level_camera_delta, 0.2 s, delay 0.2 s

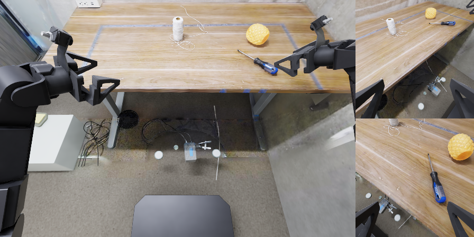R 375 367 449, -44 62 65, 83 0 56, 99. L -196 300 313, 60 44 67, 74 1 -67, 99. Base. Camera 517, 0 87 50, 100 0 0

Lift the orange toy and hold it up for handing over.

R500500500 L500500500500500500500 B518495500
